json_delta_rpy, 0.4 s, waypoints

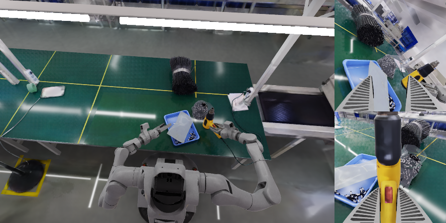R 517 -320 147, 59 55 -59, 67 -74 -1, 38. L 477 49 183, 69 -68 -23, -34 -59 73, 80. Camera -175 7 1374, 55 3 -84, 8 -100 1

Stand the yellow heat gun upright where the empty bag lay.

{"right": {"position": {"x": 20.2, "y": 124.8, "z": 14.8}, "rotation": {"roll": 0.2, "pitch": -1.1, "yaw": 6.0}, "grip": 0.10}, "left": {"position": {"x": 22.2, "y": -10.3, "z": 29.7}, "rotation": {"roll": 14.4, "pitch": -12.6, "yaw": -2.3}, "grip": 0.80}}
